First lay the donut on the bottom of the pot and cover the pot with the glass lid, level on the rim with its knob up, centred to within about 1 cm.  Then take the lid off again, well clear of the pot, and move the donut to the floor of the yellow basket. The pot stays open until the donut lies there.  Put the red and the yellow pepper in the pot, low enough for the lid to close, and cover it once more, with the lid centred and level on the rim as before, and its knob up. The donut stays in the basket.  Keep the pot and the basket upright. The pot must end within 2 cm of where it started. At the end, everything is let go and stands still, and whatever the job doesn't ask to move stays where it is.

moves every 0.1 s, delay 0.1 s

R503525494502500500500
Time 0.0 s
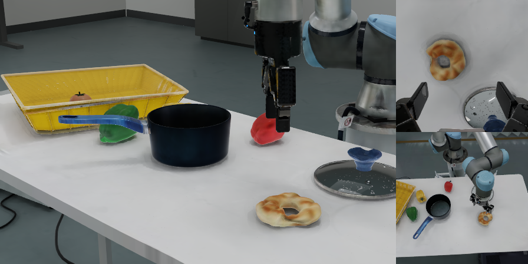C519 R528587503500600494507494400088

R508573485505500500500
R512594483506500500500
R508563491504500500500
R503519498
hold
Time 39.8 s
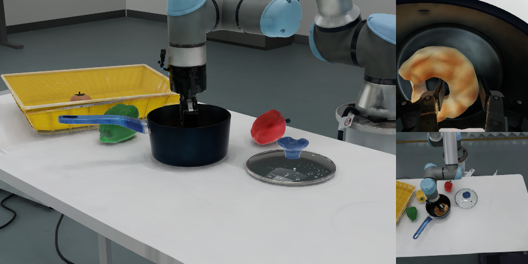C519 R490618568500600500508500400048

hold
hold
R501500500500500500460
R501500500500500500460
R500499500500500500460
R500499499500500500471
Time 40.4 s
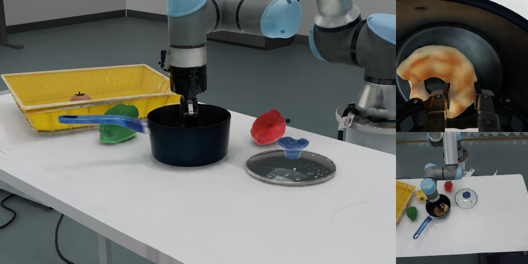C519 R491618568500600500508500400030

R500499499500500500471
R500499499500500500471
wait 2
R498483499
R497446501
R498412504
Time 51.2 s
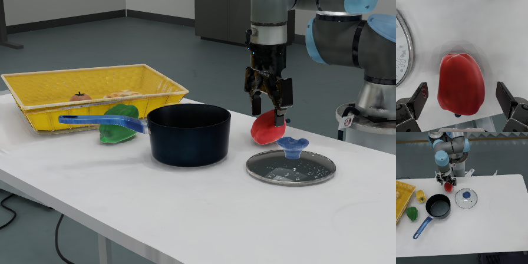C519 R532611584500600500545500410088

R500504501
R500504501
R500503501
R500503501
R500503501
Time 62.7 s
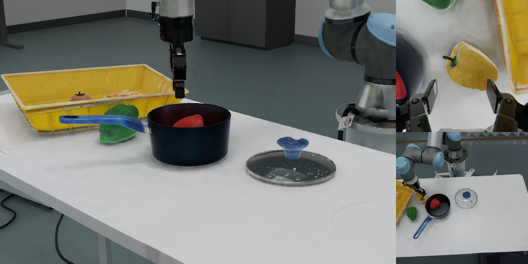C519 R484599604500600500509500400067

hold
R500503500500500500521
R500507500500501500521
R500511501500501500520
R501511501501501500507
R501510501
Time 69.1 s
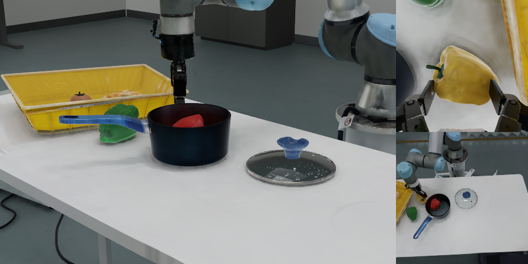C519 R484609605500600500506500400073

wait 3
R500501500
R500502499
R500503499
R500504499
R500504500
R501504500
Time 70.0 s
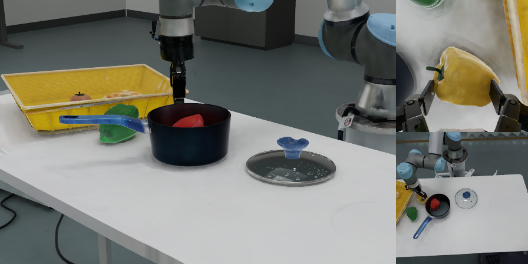C519 R484609604500600500506500400073

R501504500
R501503500
R501503500
R502502500
R502502500
R502502500
R502502500
R502502500
R502502500
R502502500
R502502500
R502502500
R502502500
R502502500
R502502500500500500460
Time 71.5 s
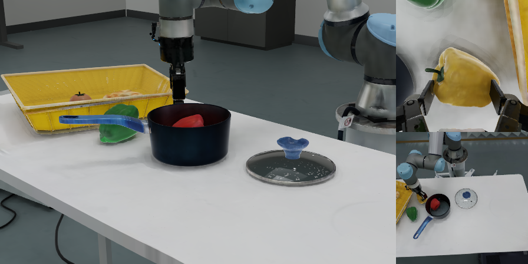C519 R484610604500600500506500400073

R502501500500500500460
R502501500500500500460
R502500501500500499460
R502501501500500499460
R502500501500500499460
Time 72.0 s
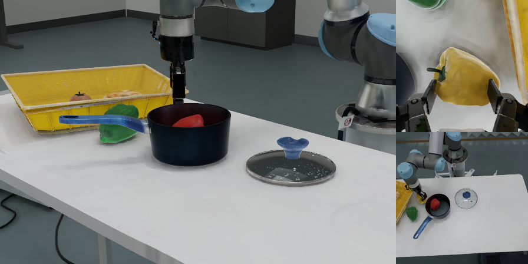C519 R484609604499600500506500400067

R502501501500500499460
R502501501
R502501501
R501501501
R501501501
R501501501
R501501501
R501501501
R501501501
R501501501
R501501501
R501495501
R501489501
R501484501
R500483501500500500460
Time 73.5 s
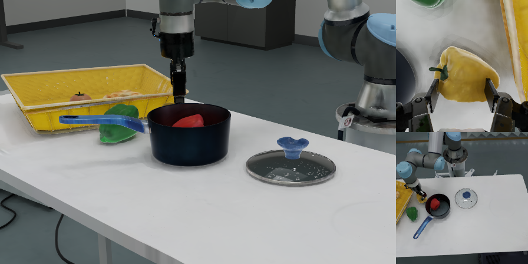C519 R484607604500600500506500400059

R500482500500500500460
R500483501500500500461
R499482500499500501477
R499482500499500501486
R500487500
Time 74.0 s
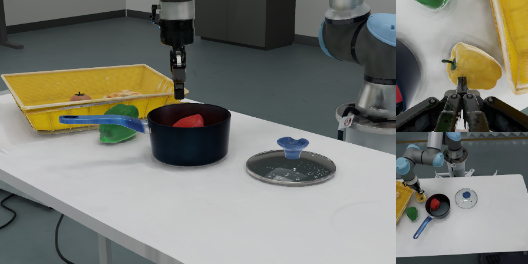C519 R484600605500600500506500400001

R500486500
R500485500
R499481500
R499482500
R499482500
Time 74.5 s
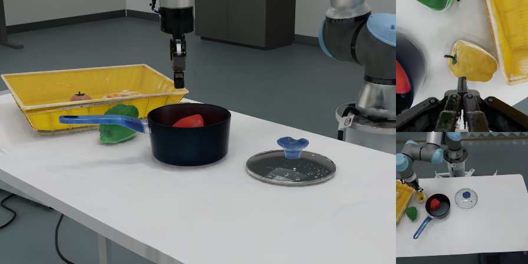C519 R484594605500600500506500400000

R499482500
R500482500
R500481500
R500486500
R499489500
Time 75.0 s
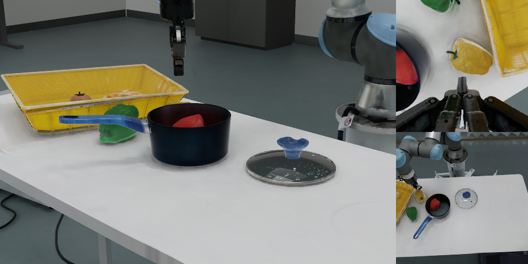C519 R484586605500600500506500400000

R500492500
R499493500
R500496500
R499498500
hold
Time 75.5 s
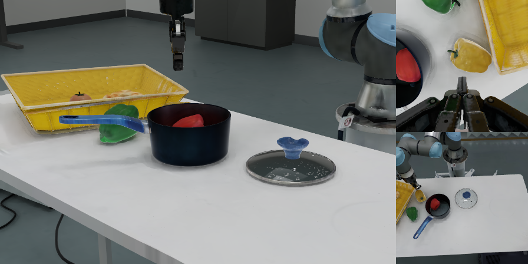C519 R484584604500600500506500400000

hold
R501504500503492501540
R502509500506485502540
R503514500508479503540
R502515500507479504540
R502516500507478504540
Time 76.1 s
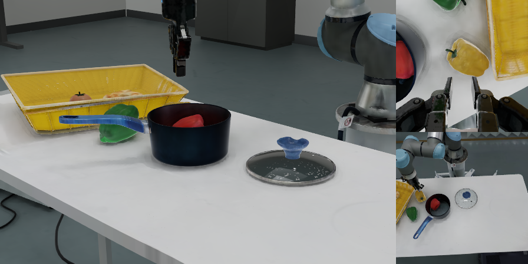C519 R485587605497600506524507403034

R502515500507479504540
R502514500507479503536
R502513500507479503523
R502513500507478504511
R502514500508479504500
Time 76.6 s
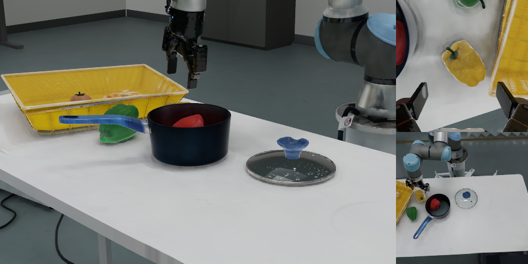C519 R486594605488598515554519418088

R501514501505486503500
R500515501503492501500
R499516502501497500500
R499515502
R499513502501498500500
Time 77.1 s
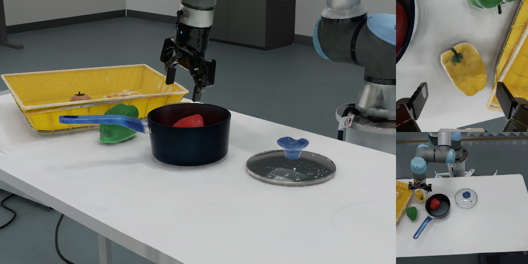C519 R486601605482597518567526430088

R499512502
R499510502501498501500
R499510501500498501500
R500509501
R500508501
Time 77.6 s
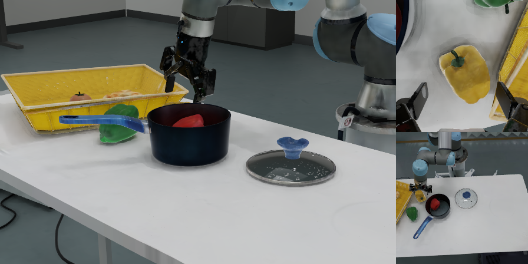C519 R485605606480596519568527432088

R500507502501499500500
R500506501
R499506501
R499505500
R499505501
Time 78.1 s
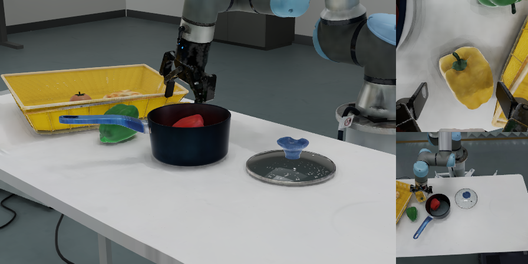C519 R485608606480596519569528433088

R500504501
R500504502
R500504501
R500504501
R500503501
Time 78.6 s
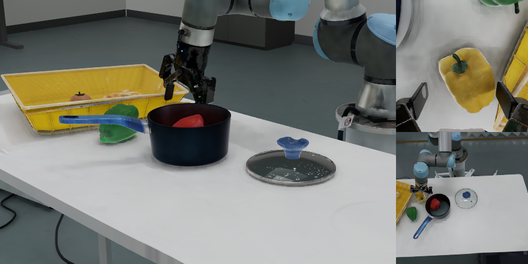C519 R485610606480596519569528433088

R499503501
R499503501
R499504501
R500503501
R500503501
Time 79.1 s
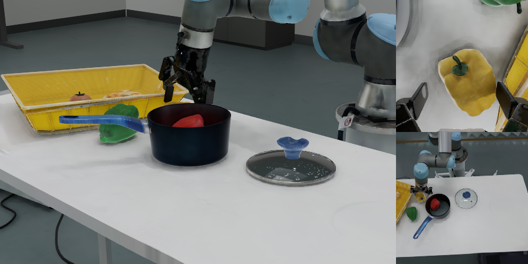C519 R485611606480596519569528433088

R500503501
R499503501
R499503501
R500502501
hold
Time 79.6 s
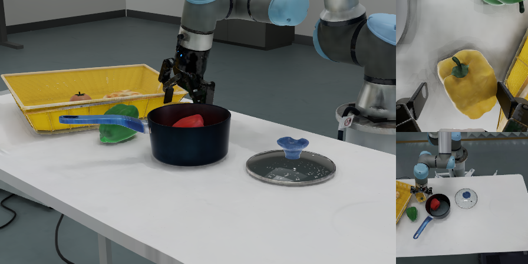C519 R484612606480596519569528433088

hold
hold
hold
R500500500500500500460
R500500500500500500460
R500500500500500500460
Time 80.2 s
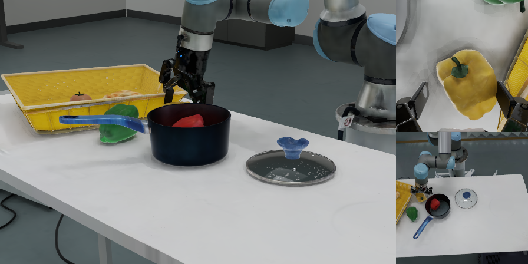C519 R484612606480596519569528433080

R501500501500500500460
R501500501500500499460
R501500501500500499460
R500500500500500499460
hold
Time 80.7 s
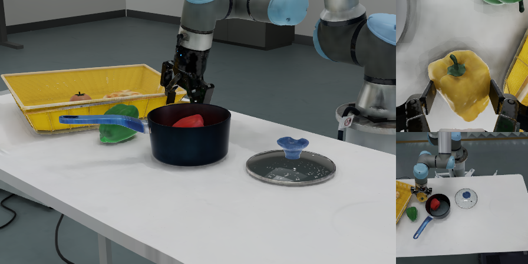C519 R484612607480596519569527433070

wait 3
R501495499
R502489499
R503484498
R502483497500500501460
R502483496500500501460
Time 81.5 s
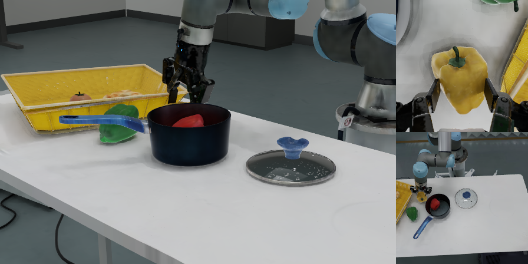C519 R485609606481596519570527433057

R502483496500500501460
R500500500500500500460
R500500500500500500466
R501503501500500499479
R505501502501500499482
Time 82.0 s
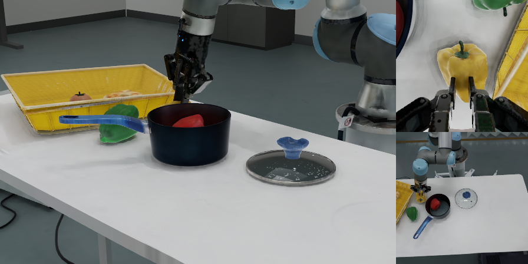C519 R485604605479596519569528433016

R505502502501500499487
R505498502501500499489
R504500501501500499495
R503500501
R500498499
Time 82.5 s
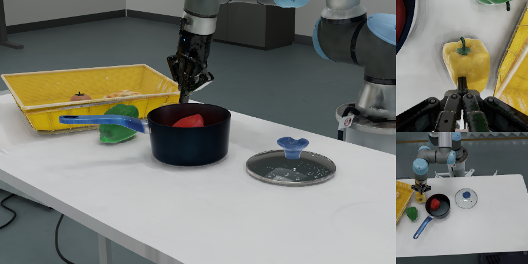C519 R487604606481596520569527434000

R499498499
R499498499
R499493498499505501540
R498487497498510502540
R498482496497513502538
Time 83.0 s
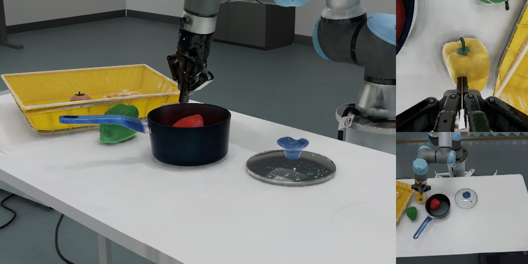C519 R487602606481596520567527431009

R498486497498510501525
R494490496498511501513
R489492495498514501500
R491495496498511501500
R491498496498509501500
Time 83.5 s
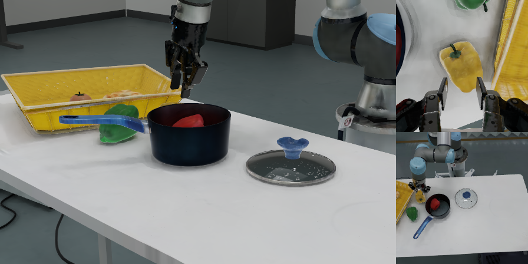C519 R484597604483596520552526418041

R489501496498509501500
R484501494498512501500
R486502495499511501500
R487502495499510501500
R486501495498511501500
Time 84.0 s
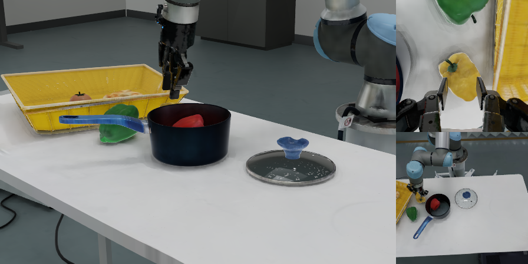C519 R479598602485597520538525411041

R484501494498512501500
R486501495498511501500
R487503495498510501500
R487504495498509501500
R485505495498510501500
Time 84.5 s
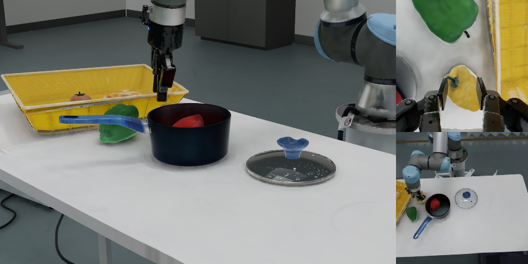C519 R473598600487597520522522405041

R488504496499508501500
R491507499500504500500
R494510500
R494511501
R494510500
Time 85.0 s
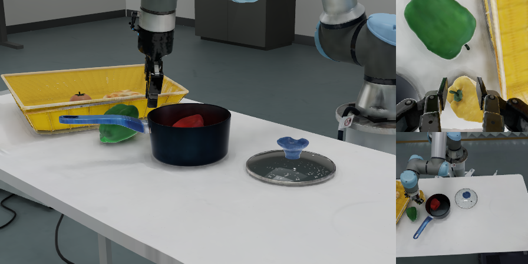C519 R468602599488597520514522403041

R496509501
R497509501
R498508502
R498508502
R499508502
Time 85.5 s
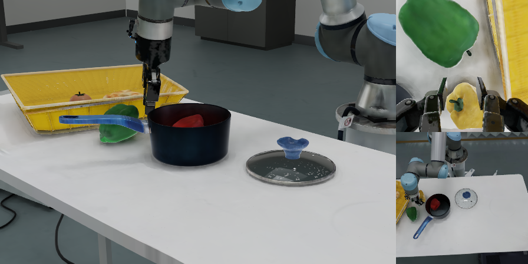C519 R467606599488597520514522403041

R499507502
R499506501
R499505501
R499505501
R499505501
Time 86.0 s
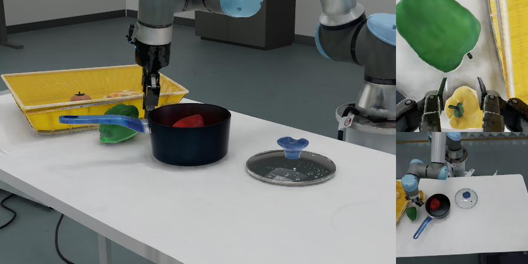C519 R467608600488597520514522403041

R499504501
R499504501
R499503501
R499503501
R500503501
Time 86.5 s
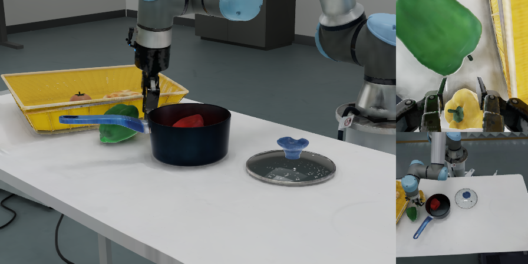C519 R466610600488597520514522403041

R500503501
R500503501
R499503501
R499504501
R499504501
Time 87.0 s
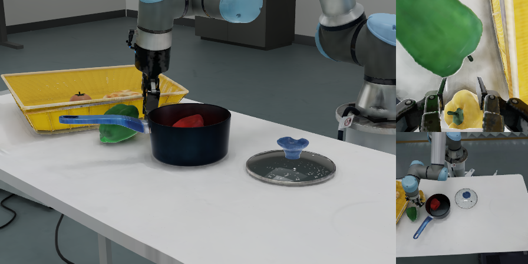C519 R466611601488597520514522403041

R499503501
R499503501
R499502501
hold
hold
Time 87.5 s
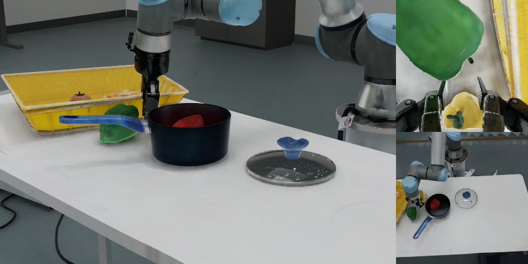C519 R466612601488597520514522403041

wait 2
R506500502
R511500504
R516499506
R515498505
R515499505
R515499504
